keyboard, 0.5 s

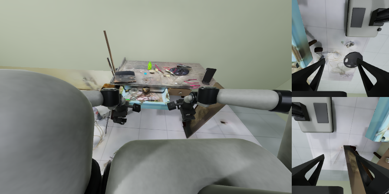R 240 451 291, 1 100 2, -3 -2 100, 89. L -132 457 271, -1 100 -1, 5 -1 -100, 89. Base. Camera 510, 1 71 70, 100 -2 0

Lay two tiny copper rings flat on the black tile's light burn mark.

B 25 0 0.0
